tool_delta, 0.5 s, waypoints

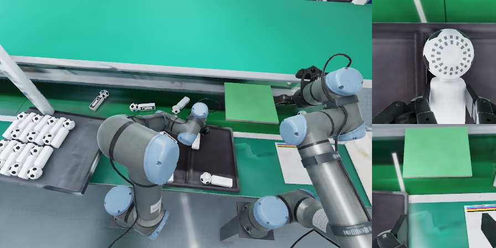R 438 621 534, 3 88 48, 100 1 -8, 87. L 83 986 610, 2 98 20, 99 0 -13, 42. Camera 1039, 2 82 57, 100 -2 0

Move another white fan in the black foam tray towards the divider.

L501497504500500500460
